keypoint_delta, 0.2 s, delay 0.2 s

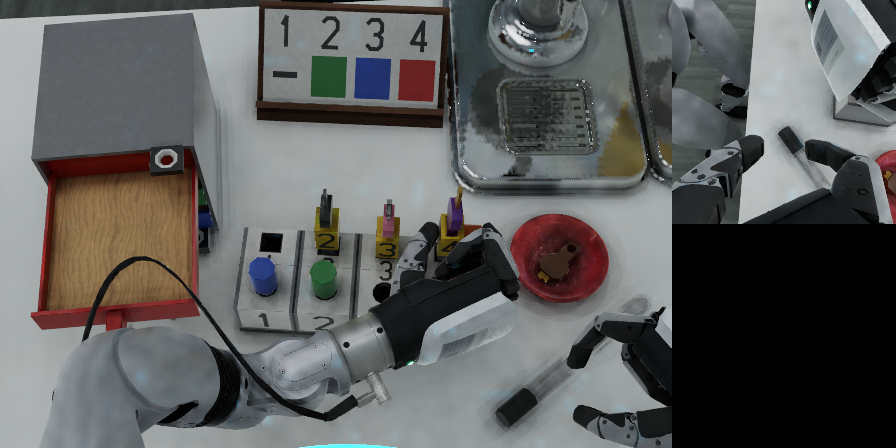R 186 712 234, -69 72 4, -4 -9 99, 32, tips 11 109 169, 8 162 177, -1 112 105, -22 117 102, -41 128 102. L 98 741 393, 7 34 94, 100 0 -7, 39, tips 13 106 164, 20 167 177, 17 111 102, 38 117 97, 57 126 94. Camera 843, -2 88 48, 100 3 0

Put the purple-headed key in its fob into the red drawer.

R500500500500500494500499506t500501500r500500500l500500500 L500502499461500503539500498l500500500
